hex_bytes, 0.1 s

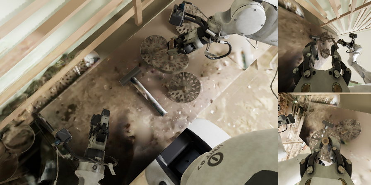R 77 652 271, -78 61 -16, 22 49 84, 16. L -144 644 51, 11 30 95, 46 -86 22, 46. Camera 849, -4 98 19, 100 5 0

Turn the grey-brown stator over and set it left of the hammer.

8307BB853838820860FFF7DD81C82B7D47F67A19E1
